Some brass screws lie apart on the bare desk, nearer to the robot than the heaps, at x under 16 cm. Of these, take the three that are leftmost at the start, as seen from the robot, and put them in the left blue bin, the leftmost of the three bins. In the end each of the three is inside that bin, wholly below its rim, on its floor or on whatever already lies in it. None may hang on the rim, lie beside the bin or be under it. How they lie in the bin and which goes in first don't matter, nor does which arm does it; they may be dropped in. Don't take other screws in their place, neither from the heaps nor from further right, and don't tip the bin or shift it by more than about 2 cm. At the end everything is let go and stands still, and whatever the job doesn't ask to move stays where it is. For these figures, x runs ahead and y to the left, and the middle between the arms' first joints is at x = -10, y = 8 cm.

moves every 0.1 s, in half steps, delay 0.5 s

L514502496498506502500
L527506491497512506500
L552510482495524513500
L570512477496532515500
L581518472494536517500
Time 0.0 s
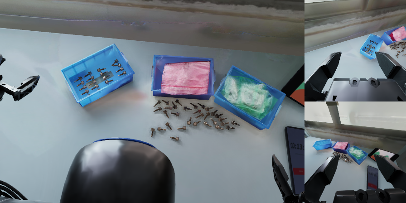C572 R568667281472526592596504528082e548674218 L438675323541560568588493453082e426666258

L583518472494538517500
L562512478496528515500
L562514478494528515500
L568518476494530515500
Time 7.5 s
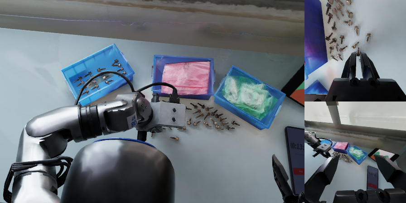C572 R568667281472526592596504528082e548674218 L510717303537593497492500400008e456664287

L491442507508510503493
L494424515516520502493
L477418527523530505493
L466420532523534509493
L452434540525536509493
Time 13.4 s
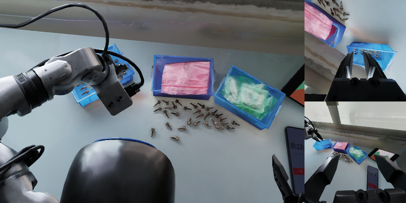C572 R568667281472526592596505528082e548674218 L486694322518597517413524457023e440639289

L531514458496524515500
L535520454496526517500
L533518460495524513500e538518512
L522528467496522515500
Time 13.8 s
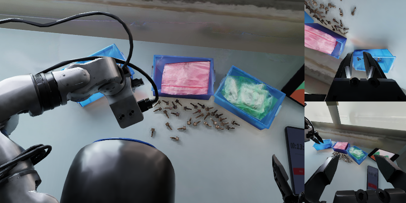C572 R568667281472526592596505528082e548674218 L493695315514598512406517471023e445639291

L521536471496522515500
L523538473495522513500
L506542483497516512500
L501540488497512510500
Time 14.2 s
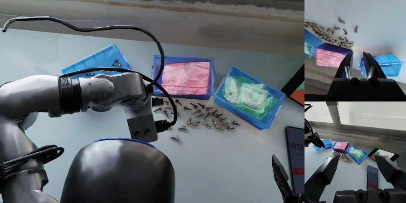C572 R568667281472526592596505528082e548674218 L501698307508599508401509486023e453641294

L497538492497510508500
L499532494497510506500
L497522494498506504500
L497520494
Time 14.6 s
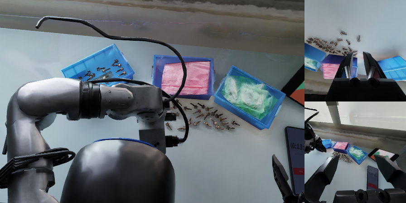C572 R568667281472526592596505528082e548674218 L505702303504600506400504498023e458644295

L495522495
L496524497
L498524496
L498522496
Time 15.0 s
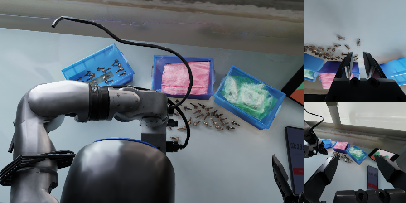C572 R568667281472526592596505528082e548674218 L505707302501600505400501504023e461647294

L498516496
L496510497
L497508494
L497508494
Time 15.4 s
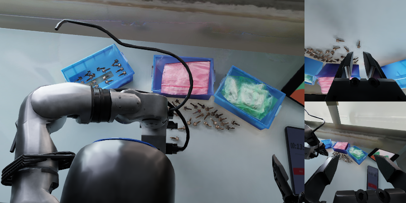C572 R568667281472526592596505528082e548674218 L505710302501600505400501503023e461648294

L495508495
L495508495
L498504496
hold
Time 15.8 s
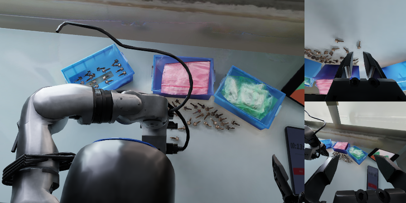C572 R568667281472526592596505528082e548674218 L506711302501600505400501503023e462649294

hold
hold
L498510496
L497516492
L497518494
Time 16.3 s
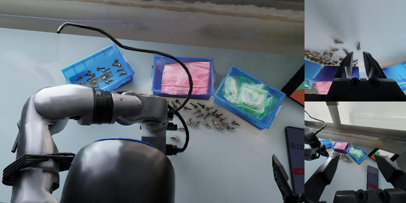C572 R568667281472526592596505528082e548674218 L505712301500600505400500504023e462649294

L500510498
L500510500
L500512500
L500514502
L500512502
L500510502
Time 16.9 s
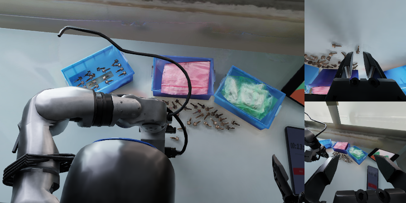C572 R568667281472526592596505528082e548674218 L504714300500600504400500504023e462651294

L500506502500500500495
L500502502500500500495
hold
hold
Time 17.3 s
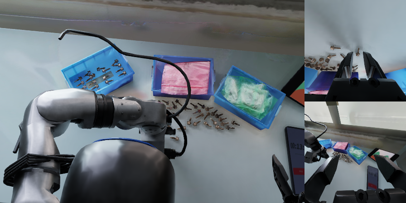C572 R568667281472526592596505528082e548674218 L505716300500600504400500504023e462652293

hold
hold
L500500498500500500482
L500500498500500500482
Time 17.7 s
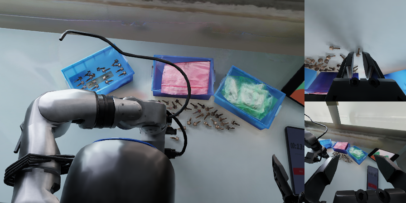C572 R568667281472526592596505528082e548674218 L505717300500600504400500504019e462652293

L500500498500500500492
L500500498500500500492
L500500498500500500492
hold
hold
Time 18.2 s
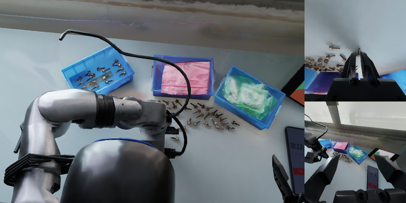C572 R568667281472526592596505528082e548674218 L505717301500600504400500504009e462652293

hold
hold
L498484500
L498468502
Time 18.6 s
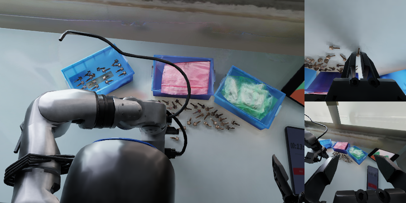C572 R568667281472526592596505528082e548674218 L505717300500600505400500503009e462652293

L497446506502492496492
L495430513503482492492
L483420524505474487492
L476416533506470483492
L465426544508470483495
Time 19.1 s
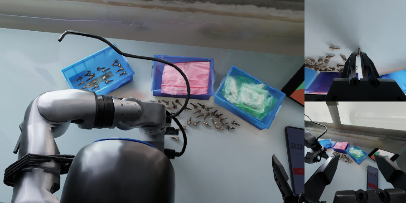C572 R568667281472526592596505528082e548674218 L504714300500600505400500504009e460650294

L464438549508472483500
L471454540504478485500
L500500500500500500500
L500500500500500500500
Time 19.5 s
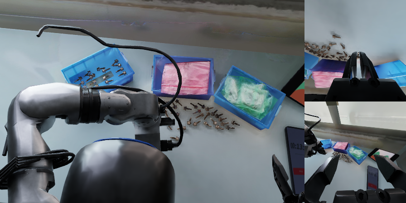C572 R568667281472526592596505528082e548674218 L500704304505600508401506490000e454645293

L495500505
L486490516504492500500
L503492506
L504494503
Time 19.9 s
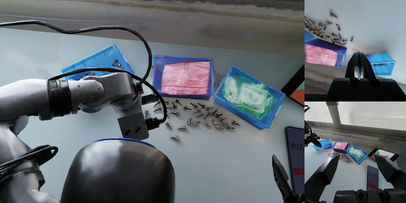C572 R568667281472526592596505528082e548674218 L495698309509599510403511479000e446642292

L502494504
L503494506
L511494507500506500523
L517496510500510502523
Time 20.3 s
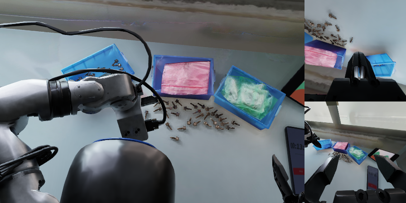C572 R568667281472526592596505528082e548674218 L493698310508599510403510477000e446642292

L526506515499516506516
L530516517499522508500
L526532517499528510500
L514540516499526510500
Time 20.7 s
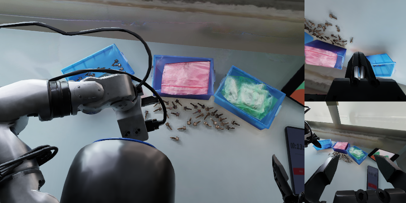C572 R568667281472526592596505528082e548674218 L495698310509599511403511479014e448642292

L508536515501522508500
L503534510499518508500
L499530506499514506500
L498528504499512506500
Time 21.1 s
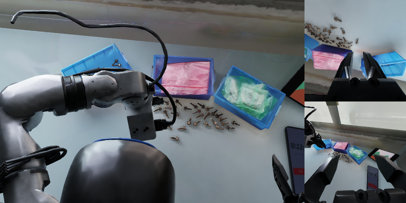C572 R568667281472526592596505528082e548674218 L500701311506599508400507494023e454643294

L497524504500510504500
L497518504500508504500
L496516502500506504500
L496516502498506502500
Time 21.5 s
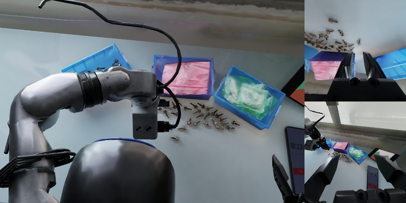C572 R568667281472526592596505528082e548674218 L502707313503600507400503505023e459645295

L496520502498506502500
L496516502
L496510500
L496504500
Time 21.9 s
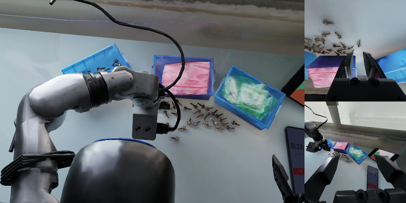C572 R568667281472526592596505528082e548674218 L502709313502600507401501510023e462647295

L496504500
L496504502
L496504502
hold
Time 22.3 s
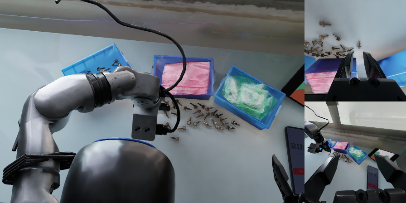C572 R568667281472526592596505528082e548674218 L502711313502600506401501512023e463647294

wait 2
L498510496
L495516493
L495518491500500502500
L497512494
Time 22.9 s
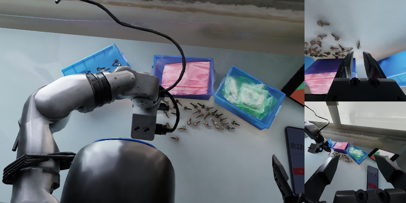C572 R568667281472526592596505528082e548674218 L502712313501600506401500512023e463648294

L498512498
L500512500
L500516500
L500512502
L500510502
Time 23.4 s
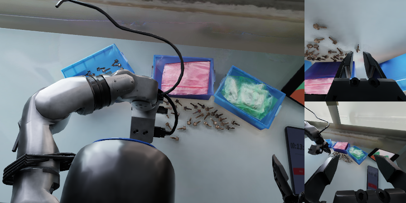C572 R568667281472526592596505528082e548674218 L501715312500600506401500512023e462649294

L498508502
L498506500500500502495
L498506500500500502495
L498506498
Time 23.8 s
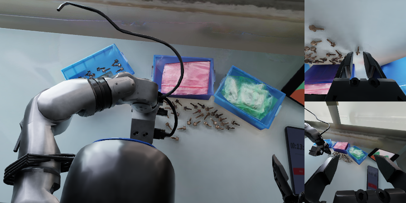C572 R568667281472526592596505528082e548674218 L501717312501600506401500513023e463650294

L496506498
L496506498
L496506498
L496506498500500500482
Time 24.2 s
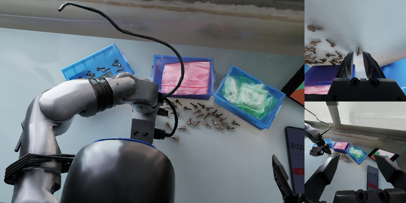C572 R568667281472526592596505528082e548674218 L501717312501600506401500513019e463650294

L496506498500500500482
L496506497498500502493
L496506497498500502493
L496506497498500502493
L496506497
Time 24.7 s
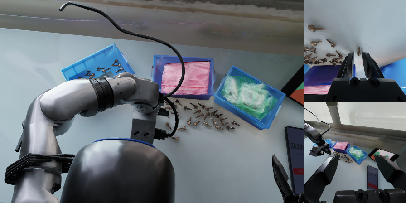C572 R568667281472526592596505528082e548674218 L501717312501600507401500513009e464650294

L496506497
L496506497
L496506497
L496506497
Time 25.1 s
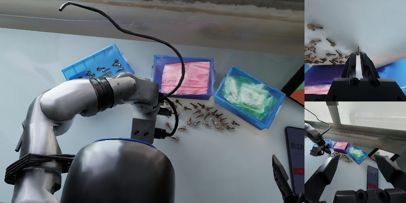C572 R568667281472526592596505528082e548674218 L501717312501600507401500513009e464650294

L496506497
L496506497
L496506497
L496506497
L496506497
L496506497
L496506497
L496506497
L496490497
L496474497498496500493
L494452499502488496493
L502434502503480490493
L503420506504472483493
L499412508504468481493
L482412520506464479493
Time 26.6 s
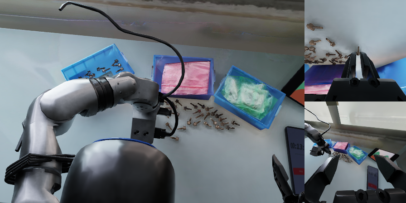C572 R568667281472526592596505528082e548674218 L500717312500600506401499513009e462649294

L473418527506464479493
L460438537506466479493
L455452544508466479493
L470468532506478485493
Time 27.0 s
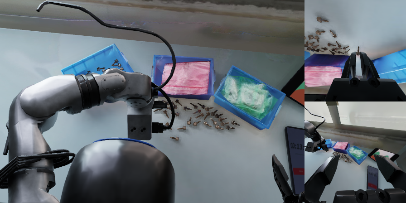C572 R568667281472526592596505528082e548674218 L497706314504599509400505496009e455645294

L470480534506478483493
L463486541506474481493
L464488537504476485493
L468496536504478485493
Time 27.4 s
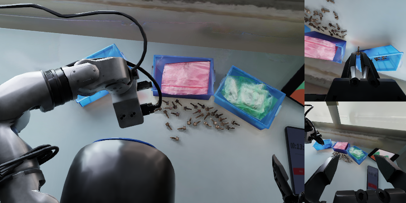C572 R568667281472526592596505528082e548674218 L488696320511598514405514474009e445640291

L472504534506480485493
L468506536506478485493e484518488
L478506531507482487493e489518491
L485506528507486489493
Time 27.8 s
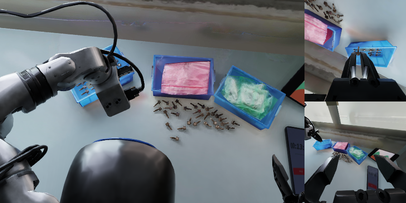C572 R568667281472526592596505528082e548674218 L481695326515597519411521460009e440640288

L489504524507490493493
L490504519507492493493
L496500515505496495493
L499500512503498496493
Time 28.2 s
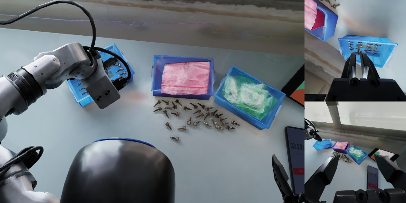C572 R568667281472526592596505528082e548674218 L475699330519596521418527450009e437642287

L499502512
L499506510
L497506510
L499502508
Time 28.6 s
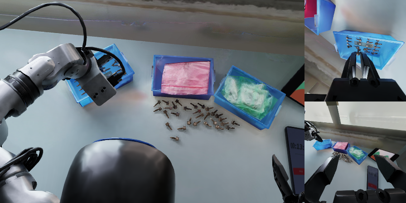C572 R568667281472526592596505528082e548674218 L473701332520595524421530446009e437644286

L501498506
L502494504
L502492504
L502492504
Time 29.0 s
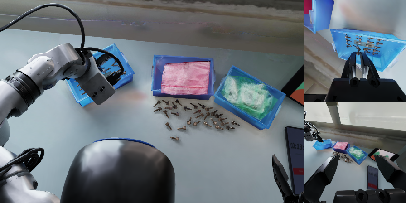C572 R568667281472526592596505528082e548674218 L472703333521595524422531446009e437645286

L503492506
L502492504
L502492504
L502494504
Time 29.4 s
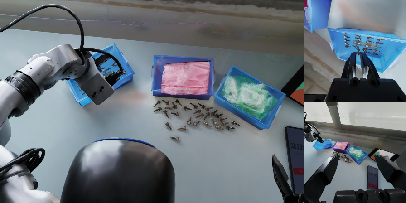C572 R568667281472526592596505528082e548674218 L472704333521595525421531446009e438646286

L502496504
L502496502
hold
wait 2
L500500500500500500516
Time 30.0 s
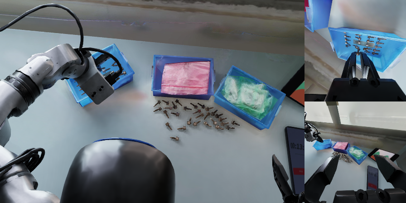C572 R568667281472526592596505528082e548674218 L472703334521594525422532446008e437646286

L500500500500500500516
L500500500500500500512
hold
hold
hold
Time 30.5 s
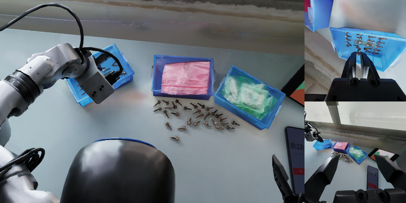C572 R568667281472526592596505528082e548674218 L472703334521594525422532447017e437646286

hold
L509484493
L519466488498500502500
L539460471490498503500
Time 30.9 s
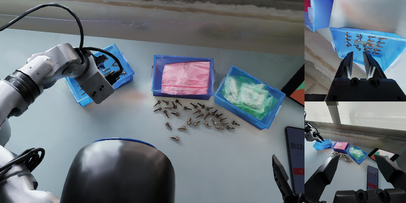C572 R568667281472526592596505528082e548674218 L472703334521594525422532447023e437645286

L556466459484496504500
L554476459482496504500
L555488457482496504500
L559498453480496504500
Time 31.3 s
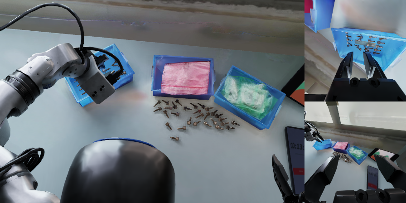C572 R568667281472526592596505528082e548674218 L473700333521594526421532447023e438645287

L566502448480496504500
L548502462486496504500
L546506462487494506500
L551510458483494506500
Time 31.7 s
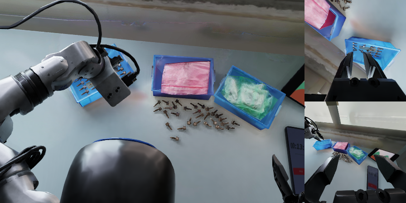C572 R568667281472526592596505528082e548674218 L484695326518597518421525444023e441643289

L566512448481496506500
L542510463485496506500
L538518465485496508500
L544526464483494508500
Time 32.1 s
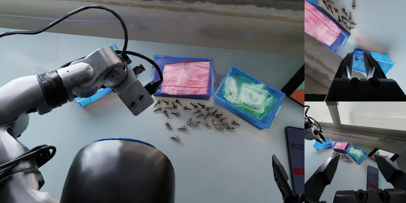C572 R568667281472526592596505528082e548674218 L492695321516598511422519440023e447644292

L555530455481496508500
L535522470487494506500
L520532479489494505500
L512540484489496505500
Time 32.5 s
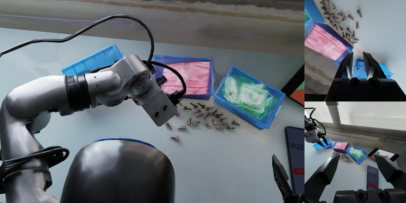C572 R568667281472526592596505528082e548674218 L503697314514599503422513438023e456646294

L512546484489498505500
L509538489493498505500
L507532491494498503500
L503528494
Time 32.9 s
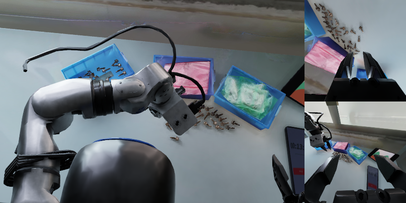C572 R568667281472526592596505528082e548674218 L511700308512599495423506436023e464648294

L501526494
L499524494
L499522494
L500522496
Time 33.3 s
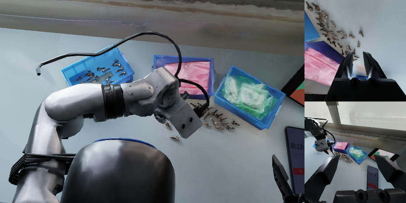C572 R568667281472526592596505528082e548674218 L513707306510599490424501435023e467651293

L500520496
L500516496
L500510496
L500508496
